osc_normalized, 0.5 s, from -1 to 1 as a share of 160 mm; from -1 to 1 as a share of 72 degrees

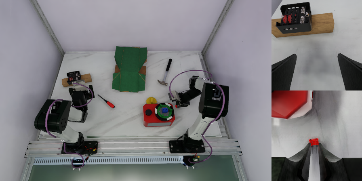R 263 -294 18, -8 55 -83, 99 15 1, 17. L 353 330 77, 95 23 -22, 21 -97 -9, 84. Camera -184 -6 960, 51 -1 -86, -1 -100 0

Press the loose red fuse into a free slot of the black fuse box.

[-0.004, 0.002, 0.277, -0.005, 0.003, -0.001, 0.76, 0.000, 0.000, 0.000, 0.000, 0.000, 0.000, -1.00]
